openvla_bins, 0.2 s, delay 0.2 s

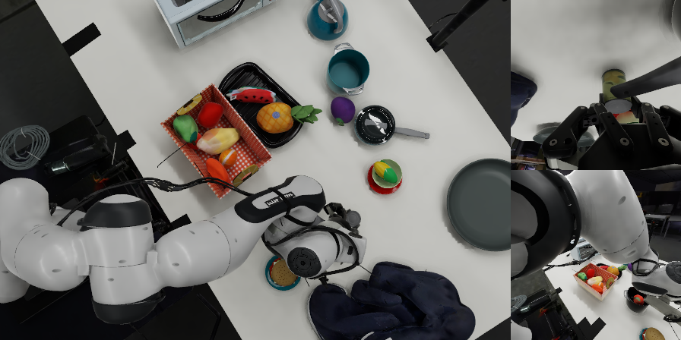R 255 132 1314, 45 -17 88, -50 -86 10, 43. Camera 1375, 0 -11 -99

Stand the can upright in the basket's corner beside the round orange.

128 128 128 128 128 128 9
